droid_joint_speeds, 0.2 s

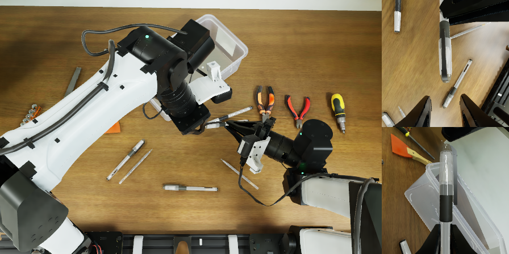R joints -1 85 10 58 -59 -63, 275 -104 141, 49 86 -15, 63 -23 74, 10. L joints -39 105 95 -74 19 17, 254 -19 194, -12 -33 -94, -81 -51 28, 26. Camera 39 -1 747, 36 -1 -93, 1 -100 1

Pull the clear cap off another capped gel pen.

[0.00, 0.00, 0.00, -0.01, -0.01, 0.02, 1.00, 0.00, 0.00, 0.00, 0.00, 0.00, 0.00, 0.72]
